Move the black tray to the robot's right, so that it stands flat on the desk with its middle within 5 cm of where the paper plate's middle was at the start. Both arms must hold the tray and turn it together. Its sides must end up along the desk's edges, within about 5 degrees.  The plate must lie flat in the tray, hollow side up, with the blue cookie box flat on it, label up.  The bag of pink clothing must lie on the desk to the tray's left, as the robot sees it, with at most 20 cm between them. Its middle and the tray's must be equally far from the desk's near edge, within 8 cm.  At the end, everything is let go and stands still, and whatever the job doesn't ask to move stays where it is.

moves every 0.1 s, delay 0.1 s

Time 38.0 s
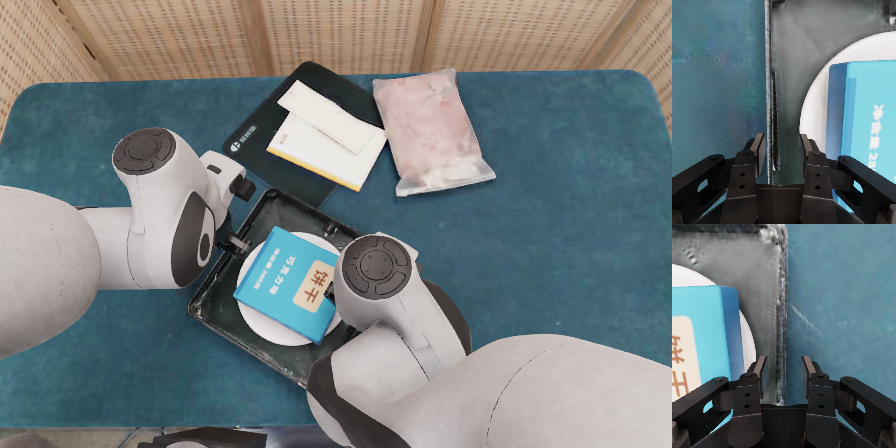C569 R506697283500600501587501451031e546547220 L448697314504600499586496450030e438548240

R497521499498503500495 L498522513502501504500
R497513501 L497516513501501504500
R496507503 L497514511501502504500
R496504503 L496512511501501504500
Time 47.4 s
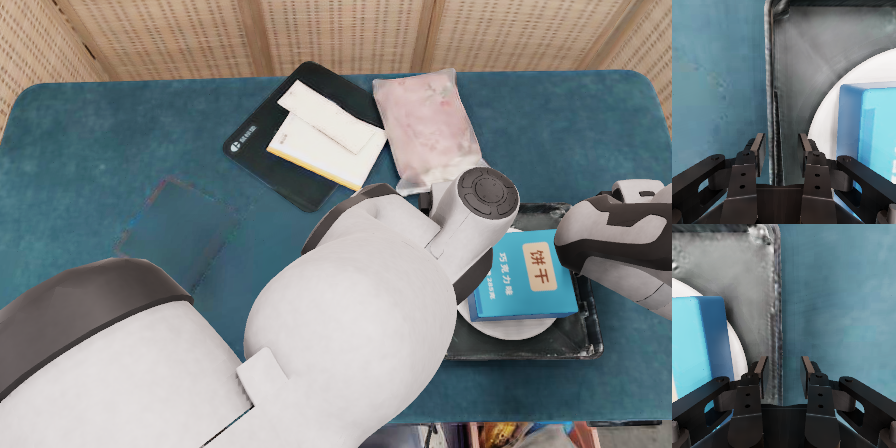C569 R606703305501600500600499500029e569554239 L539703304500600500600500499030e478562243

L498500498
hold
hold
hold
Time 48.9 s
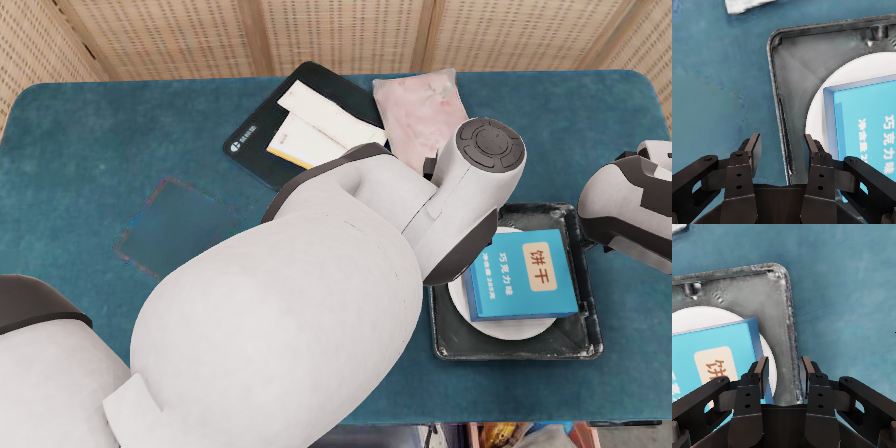C569 R601683313496600502599504484029e566549228 L536685311503600499598497482042e468556241

R467511590498538504495 L476510594504543504510
R469517593498539505492 L480515595504544504518
R471519594498540505500 L485518594503545504509
R472519595498540505495 L487519594503545504518
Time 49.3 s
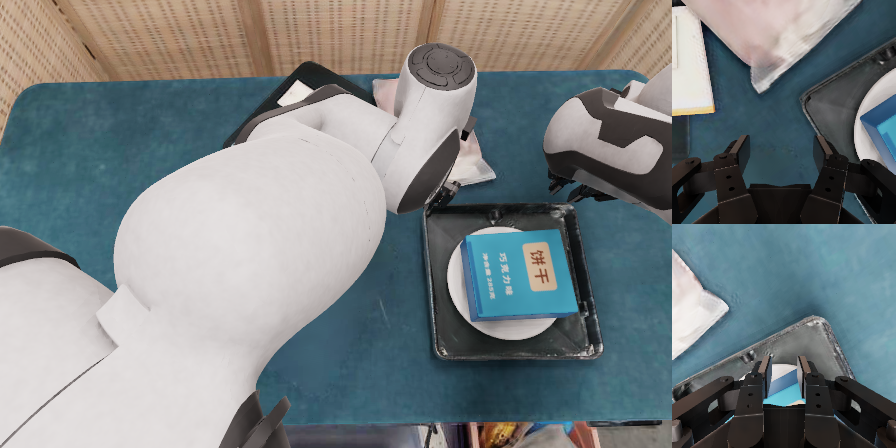C569 R589680335493600505586509449023e563553238 L526683335504600502582498442060e467559250

R471517595498540505500 L487518594503544504510
R470516595498539505500 L487517591503542504516
R469515596499539505500 L487516587502540504507
R470515592499538505500 L490515573501532503510
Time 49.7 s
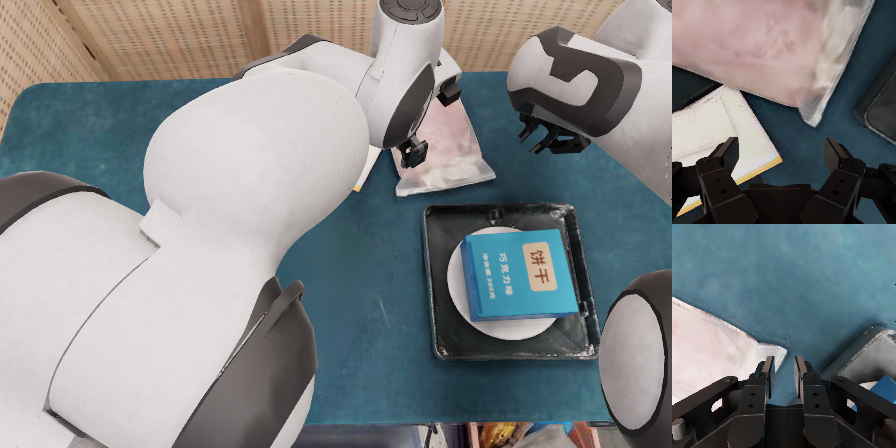C569 R579680359490599507559512420019e560563253 L520684359504600504549502413078e468568263

R472516588500536505500 L493515560501525503500
R479517574499530504495 L498514541501516502500
R485517561499524503495 L501513526501509502500
R494517541499516502500 L502511515500505502500
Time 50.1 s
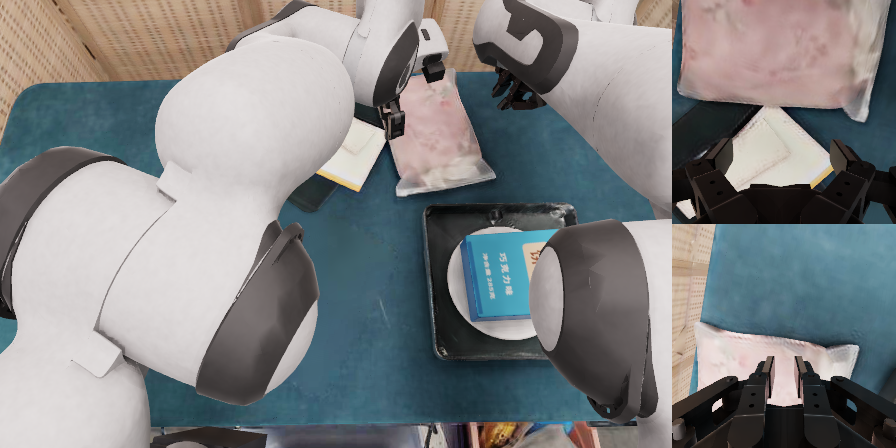C569 R570680381488599511530514406017e557574264 L517686373504600504526503404085e468575272

R499516526500510501500 L501509510500503502500
R502514515500506500500 L499508510
R503513509499504500500 L498508511
R502511508499503500500 L498508510
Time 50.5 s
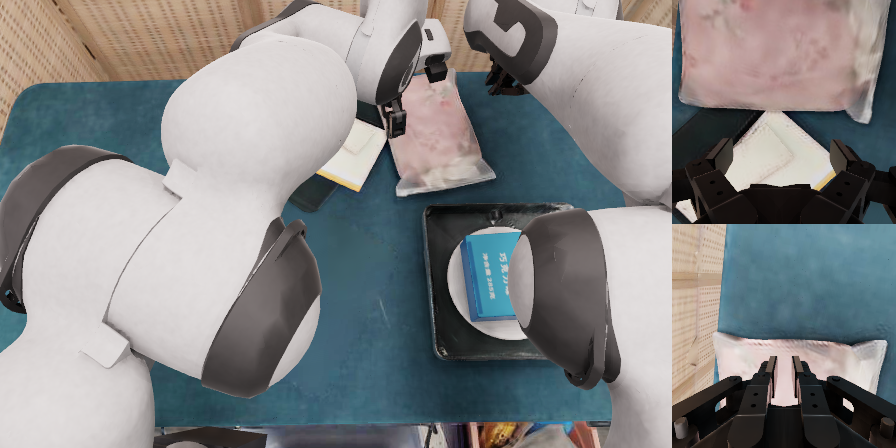C569 R568682387489599512522514403014e556579269 L518686374504600504523503403085e468577273

R501512508499503500500 L499507509
R500512508 L500505505
R500510506 L501502502
R500507504 L502499499
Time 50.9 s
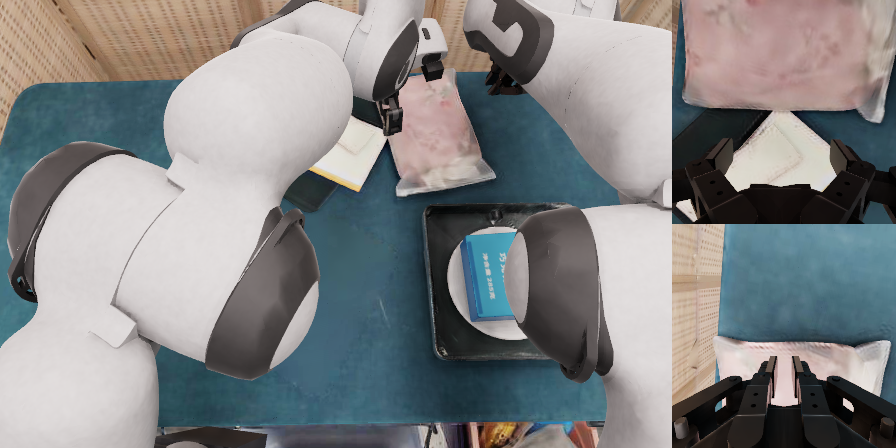C569 R569683388489599511520513403014e556581270 L518689377503600504523503403085e468580275

R501502502 L501497498
R501497500 L500497497
R500495499 L499498497
R500496498 L499498497
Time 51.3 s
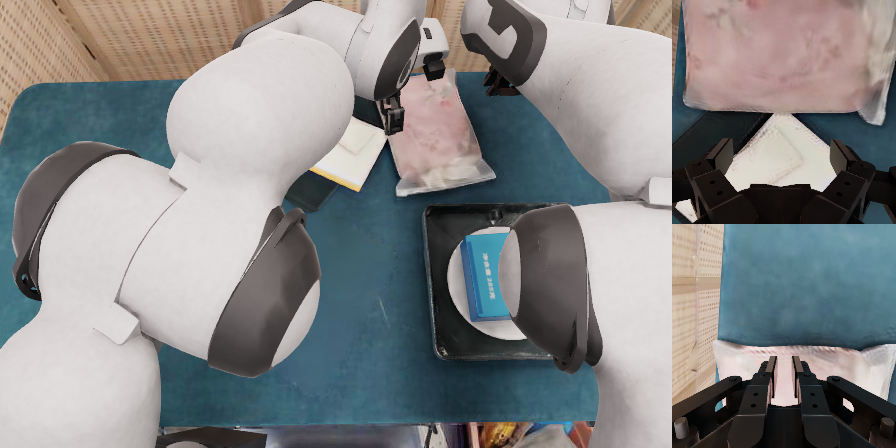C569 R569685390489599511519513403014e556583272 L518689377503600504522503403085e468580276

R499497497 L499498497
R499498496 L499498497
R499498496 L499498497
R499498496 L499498497
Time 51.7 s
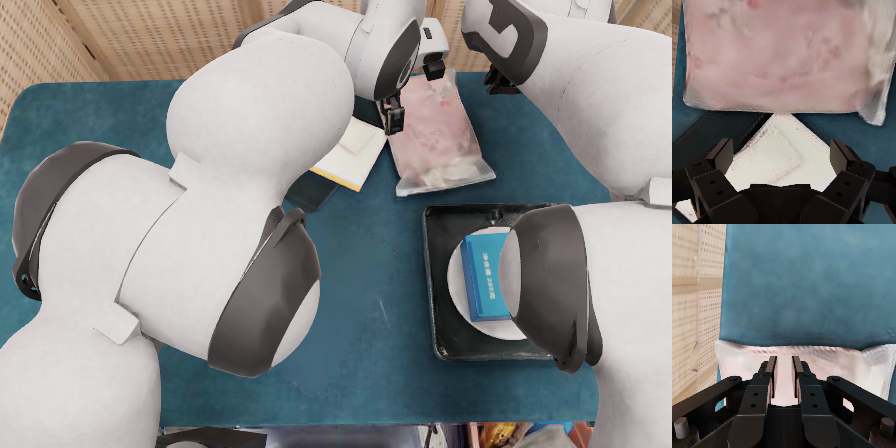C569 R569685390489599512519513403014e556583272 L518689377503600504523503403085e468580276

R499498496 L499498497
R499498496 L499498497
R499499497 L499498497
R500499497 L499499497
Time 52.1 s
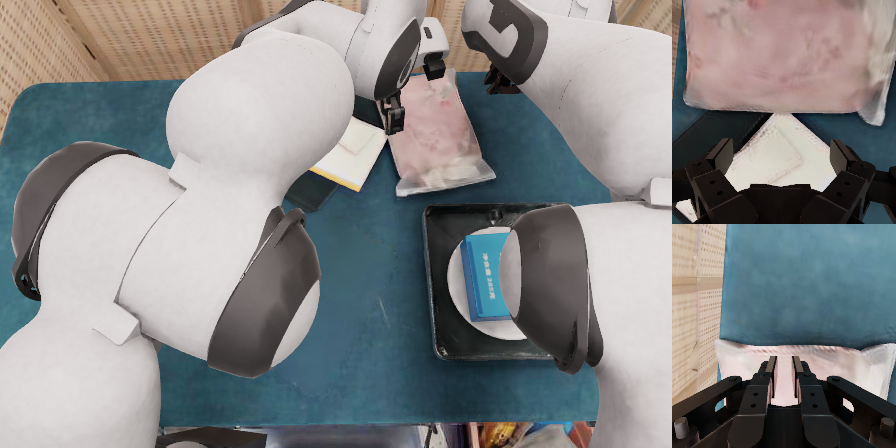C569 R569684390489599511519513403014e556583271 L518688377503600504523503403085e468580275

R500500497 L498500498
L498500499
hold
hold
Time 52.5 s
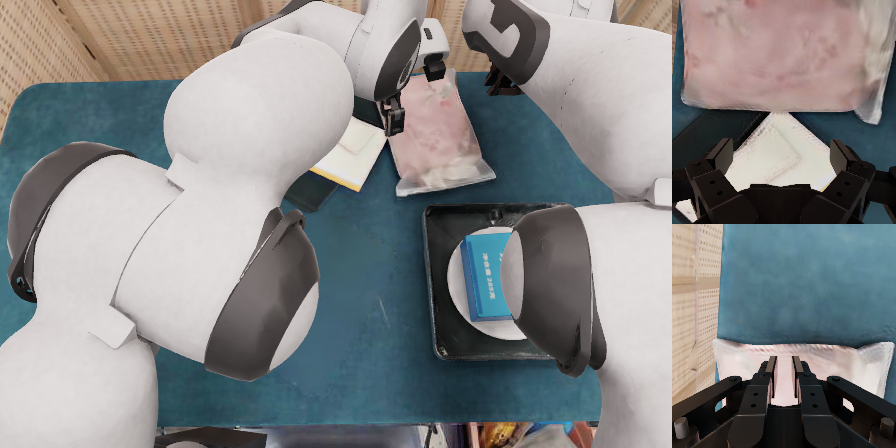C569 R569684389489599511519513403014e556582271 L518688376503600504523503403085e468579275

hold
R500500502
R500500502
R500500502
R500500502
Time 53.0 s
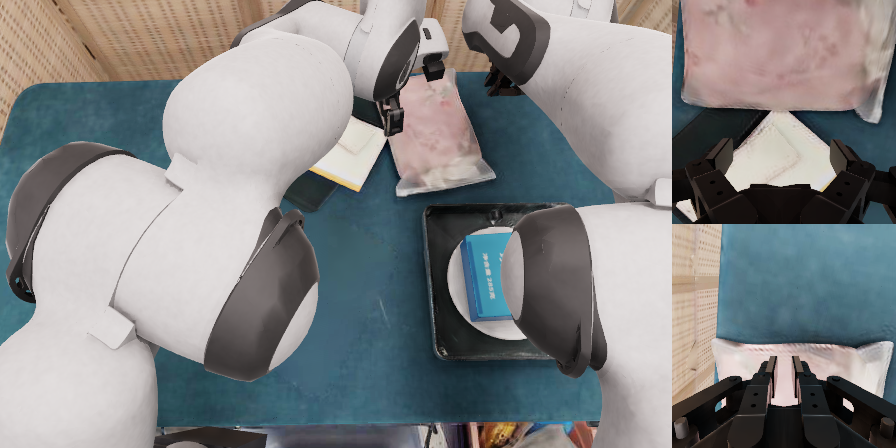C569 R569684388489599511519513403014e556583271 L518688376503600504523503403085e468580275

R500500502
R500500502
R501512504 L502512503
R501523507 L503523505502500501500
R502538509501500500500 L504537508
R504551511 L505550511503500501500
R505553511 L505553511
R505549511 L504550511
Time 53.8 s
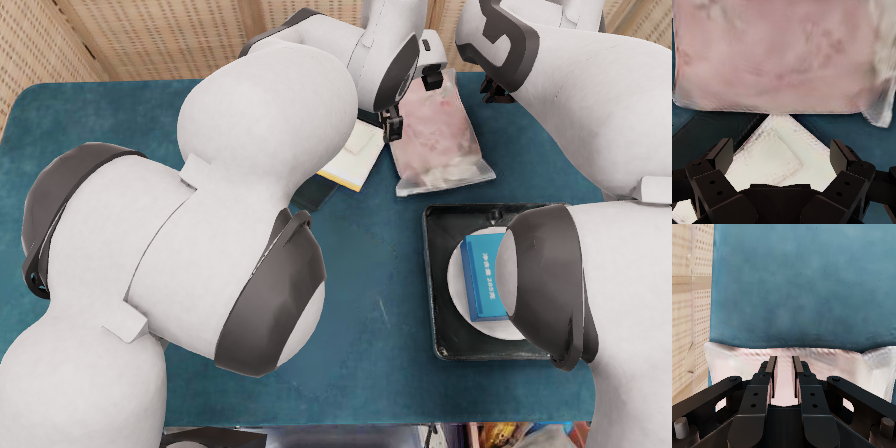C569 R568692388489599511519513403014e556585273 L518695376502600505523505403085e469582276

R505537512 L504539510
R504527512 L505529511
R503519512 L506520511
R503515511502499502500 L506515511
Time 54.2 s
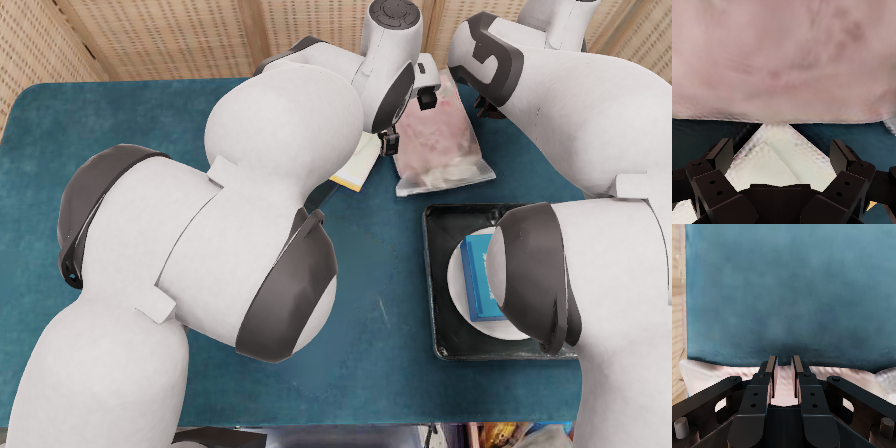C569 R569703389490599510518512402014e556591276 L517706376501600505522505403085e471587279

R503513511502499502500 L506513511
R503513510 L506513510
R504513510 L505514510
R503514510 L505515510
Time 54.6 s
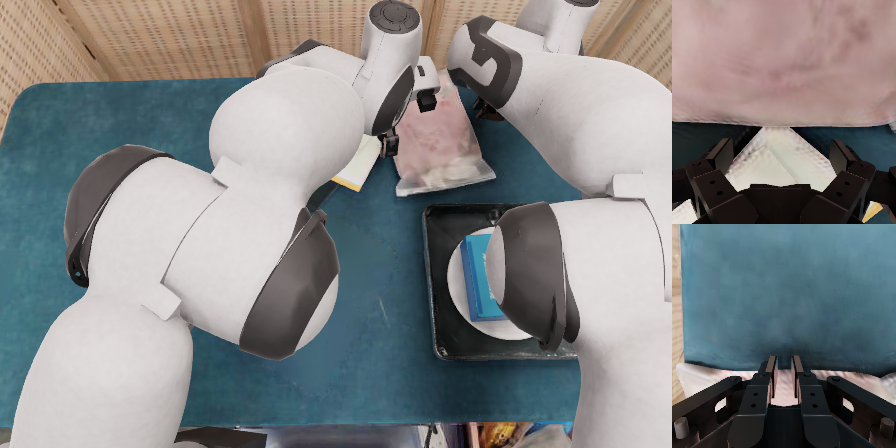C569 R569704389489599511517512402014e556592276 L517708376501600506522505403085e471589279

R503514510 L504515510
R503514510 L504515510
R503513510 L504514510
R503513509 L504514510
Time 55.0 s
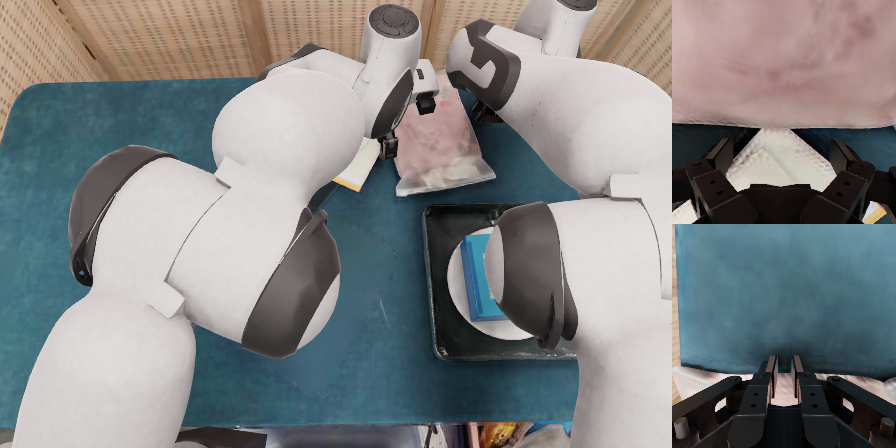C569 R569706389489599511517512402014e556593277 L517709376500600506522506403085e472589280

R503512509 L504514509
R503512508 L505514509
R504512507 L508512508500497498500
R504512507 L511511508500495498500
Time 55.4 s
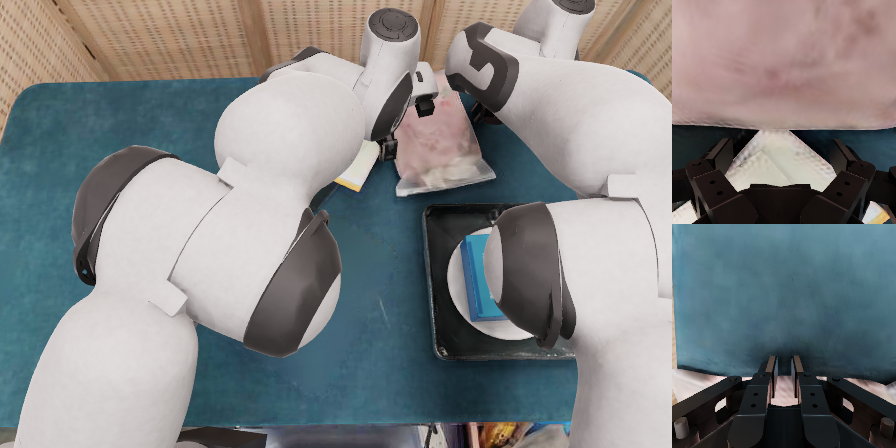C569 R569708389489599511517512402014e556594277 L517711376500600506522506403085e472590280

R504511506 L515509507499494498500
R503510505 L518509507498495498500
R503509505 L520509507498496498500
R502508505 L521509508498497498500
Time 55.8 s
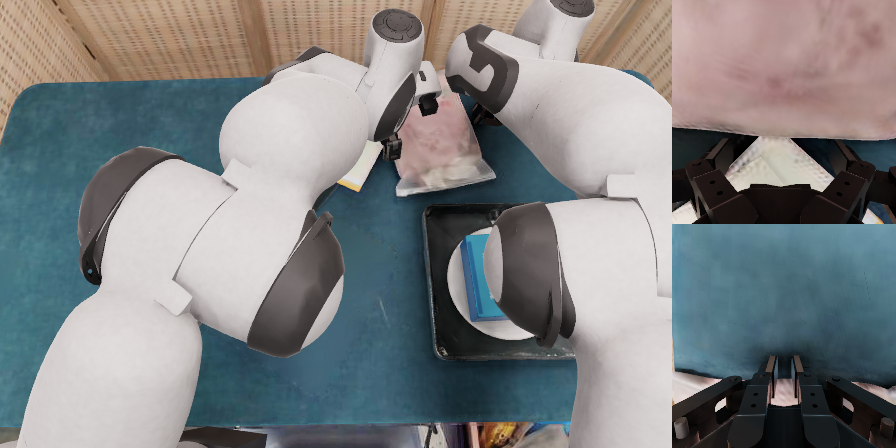C569 R569708389489599511517512402014e557595277 L519711376500600506526506404085e472591280

R501508504 L521509509498498498500
R500508503 L522509509
R499508503 L520509509
R497507502 L518509509500498498500
